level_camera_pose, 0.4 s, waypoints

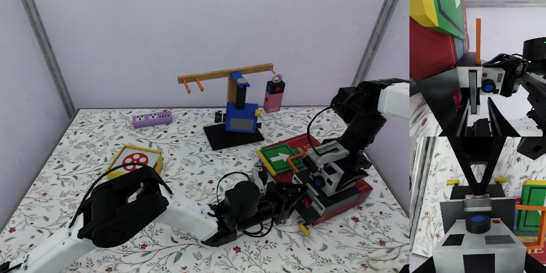R 313 521 440, -23 97 -9, -38 -1 93, 70. L 240 545 412, 92 -3 39, -3 -100 0, 31. Camera 647, -1 65 76, 100 1 0
R578630360477597491462499593070 L560636353592497539497400500031

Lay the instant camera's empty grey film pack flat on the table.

R578633360477597489462501593056 L561639353592500538500400500032
